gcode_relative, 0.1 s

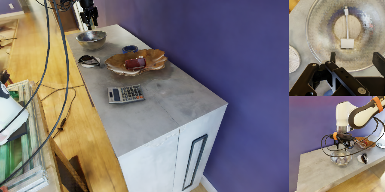R 484 517 130, 0 0 -100, 77 64 0, 70. Camera 207 -534 437, 38 66 -65, 84 -54 -6

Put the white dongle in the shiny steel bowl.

G91 G1 X0.0 Y0.0 Z0.0 A0.0 B0.0 C0.0 S69.9
